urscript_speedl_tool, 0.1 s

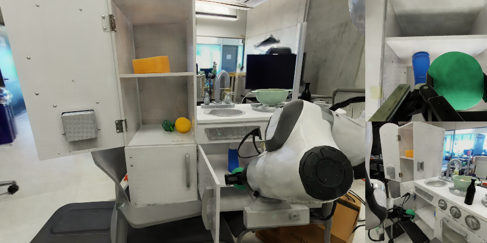R 171 316 494, -4 55 84, -100 1 -5, 52. Camera 411, -1 25 97, 100 3 0

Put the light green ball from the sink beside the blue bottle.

speedl(in_tool([0.011, 0.002, 0.006, 0.00, 0.00, 0.00]), a=5)
rq_move(221)
